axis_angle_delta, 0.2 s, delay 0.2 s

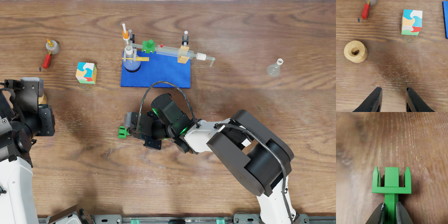R 269 132 14, 6 80 -60, 100 -8 0, 11. L 283 334 195, 63 0 -77, 0 -100 -1, 24. Camera 31 33 906, 32 -1 -95, -1 -100 1

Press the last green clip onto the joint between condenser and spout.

right position: -0.1 -0.1 0.0; rotation: -0.02 0.72 0.69 0.7; gripper: 0.0
left position: 0.0 0.0 0.0; rotation: -0.84 0.02 -0.54 0.1; gripper: 2.4
